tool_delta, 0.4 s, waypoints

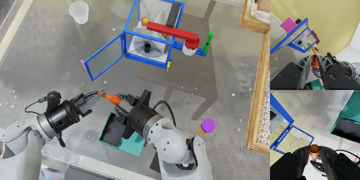R -54 739 232, -63 49 61, -44 42 -79, 26. L -98 715 245, 85 -7 53, 30 -76 -58, 14. Camera 834, 0 94 34, 100 0 0

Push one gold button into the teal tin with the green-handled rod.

R500500500499500500516 L500500500500500500486
